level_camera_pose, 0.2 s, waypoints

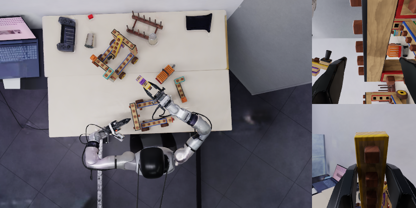R -38 1070 133, -73 -30 61, 66 -6 75, 31. L -157 1314 -31, 89 1 45, -1 100 1, 62. Camera 1505, 0 100 5, 100 0 0
R491768283427470561566494575031 L461829242589501545499600501062

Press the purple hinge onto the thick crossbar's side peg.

R491768283427470561566494575000 L464829244589500546500600500063
